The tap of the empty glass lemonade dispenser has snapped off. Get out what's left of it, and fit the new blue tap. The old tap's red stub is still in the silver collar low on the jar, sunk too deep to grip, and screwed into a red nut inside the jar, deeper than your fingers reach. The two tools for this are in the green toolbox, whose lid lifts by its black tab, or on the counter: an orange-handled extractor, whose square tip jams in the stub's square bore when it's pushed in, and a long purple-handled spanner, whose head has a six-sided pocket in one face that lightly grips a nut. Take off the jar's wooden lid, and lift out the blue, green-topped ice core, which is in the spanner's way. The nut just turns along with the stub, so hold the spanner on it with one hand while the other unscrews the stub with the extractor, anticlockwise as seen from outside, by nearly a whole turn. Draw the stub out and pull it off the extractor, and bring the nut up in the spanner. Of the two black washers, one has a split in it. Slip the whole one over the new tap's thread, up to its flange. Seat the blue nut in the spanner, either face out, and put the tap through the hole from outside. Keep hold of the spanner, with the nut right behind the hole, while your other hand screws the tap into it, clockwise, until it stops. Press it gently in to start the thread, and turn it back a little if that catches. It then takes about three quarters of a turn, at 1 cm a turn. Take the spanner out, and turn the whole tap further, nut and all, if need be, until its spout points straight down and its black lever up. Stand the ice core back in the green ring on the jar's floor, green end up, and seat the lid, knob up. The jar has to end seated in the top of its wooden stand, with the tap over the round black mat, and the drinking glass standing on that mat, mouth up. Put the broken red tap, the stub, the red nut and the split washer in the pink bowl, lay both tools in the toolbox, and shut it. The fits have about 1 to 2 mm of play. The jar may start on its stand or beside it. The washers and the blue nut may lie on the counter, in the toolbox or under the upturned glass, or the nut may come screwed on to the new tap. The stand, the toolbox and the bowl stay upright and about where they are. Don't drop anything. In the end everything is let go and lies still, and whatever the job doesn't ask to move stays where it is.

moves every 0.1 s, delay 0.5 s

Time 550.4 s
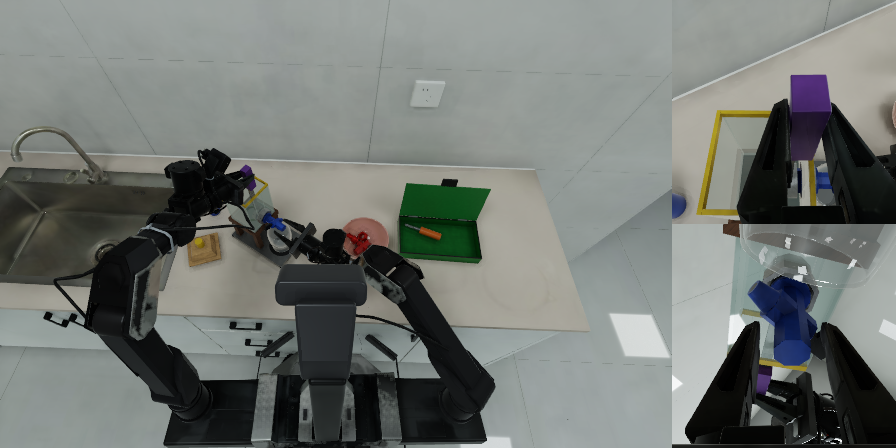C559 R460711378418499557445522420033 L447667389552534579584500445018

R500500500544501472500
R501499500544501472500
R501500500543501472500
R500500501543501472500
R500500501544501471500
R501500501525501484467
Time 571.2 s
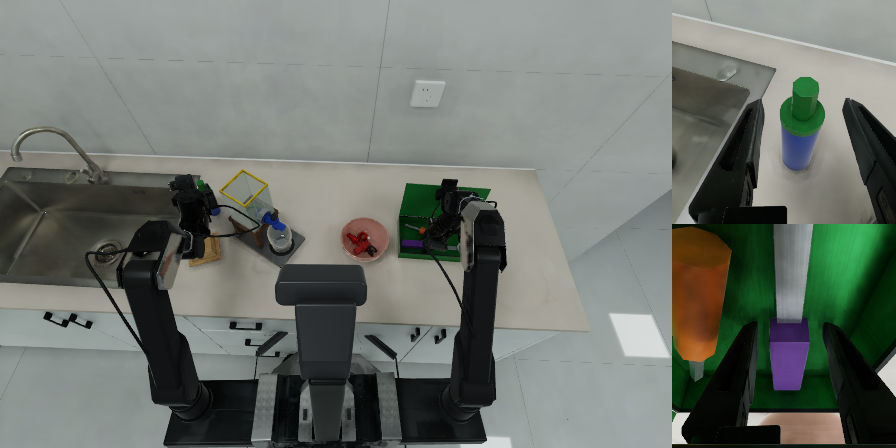C559 R570744379474597502491500400036 L401701405471529591595500530049

R502477501 L497508515
R504466505503498499500 L496512517
R505460508506496499500 L495512516
R505465507506496499500 L496509513
R507470510510493498470 L495510513
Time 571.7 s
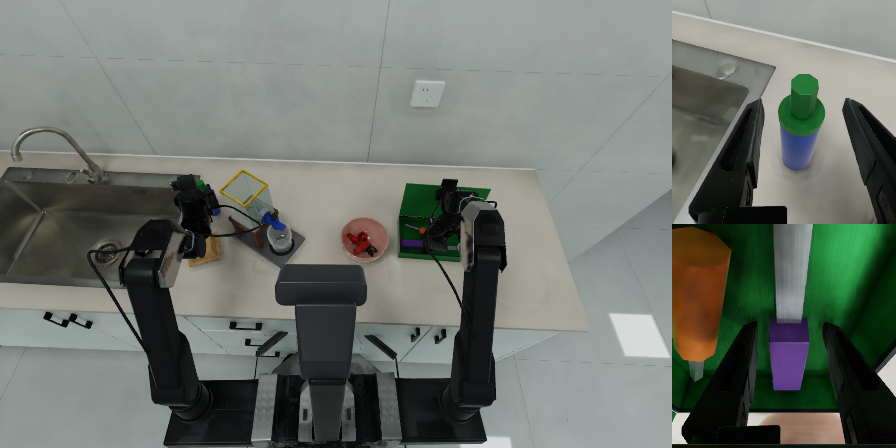C559 R570744379474597502491499400036 L401702406471529591595500530049

R510473514514488497470 L494512514
R511473515515487497483 L495509509
R511473516516487496500 L497504503
R511475515516487495500
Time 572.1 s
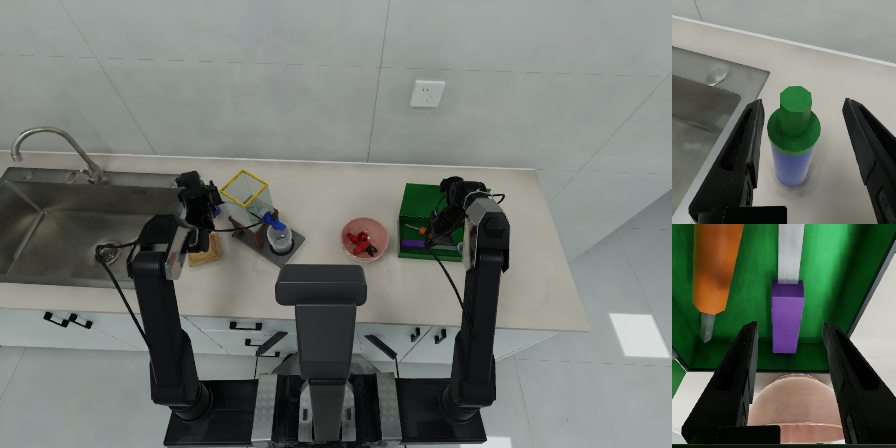C559 R572731380475597504496503400036 L401705412472529592596500529049

R511475515515487495500
R511475514514487494500
R511476514514488493500
R510475515515488493500
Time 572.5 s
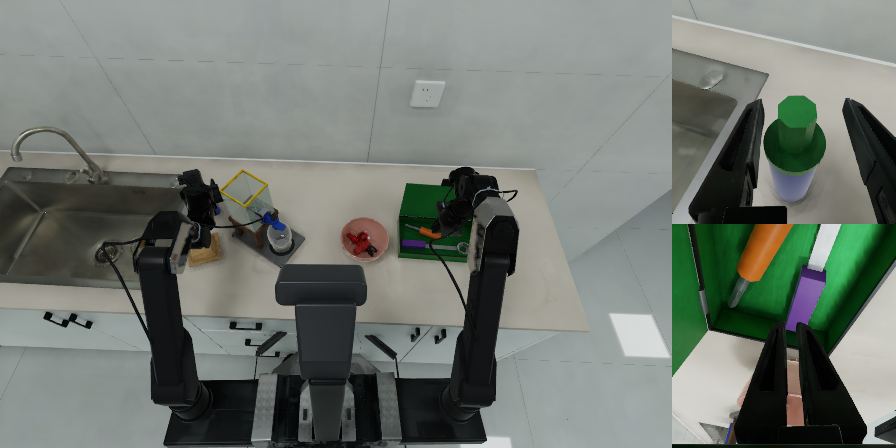C559 R575722384477596516514519403003 L400709416472529591596500530049

R511474514515488492500
R511475514514488491500
R511475514514488491500
R511476514513488491500
